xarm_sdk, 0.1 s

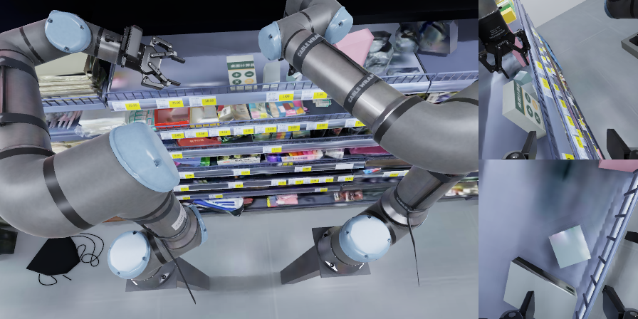R 577 -176 84, 10 0 -99, -93 -35 -10, 69. L 480 165 176, -2 -85 -53, -89 25 -38, 69. Camera -127 23 764, 46 -2 -89, -6 -100 -1
right.set_servo_cartesian([576.8, -176.3, 84.0, -174.5, -1.8, -69.7])
right.set_gripper_position(665)
left.set_servo_cartesian([479.7, 165.4, 176.3, -144.4, -49.7, -134.3])
left.set_gripper_position(666)

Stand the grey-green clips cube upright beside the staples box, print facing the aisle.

right.set_servo_cartesian([582.8, -191.5, 87.8, -176.2, -1.9, -94.1])
right.set_gripper_position(666)
left.set_servo_cartesian([479.5, 165.6, 176.3, -144.5, -49.8, -134.3])
left.set_gripper_position(662)
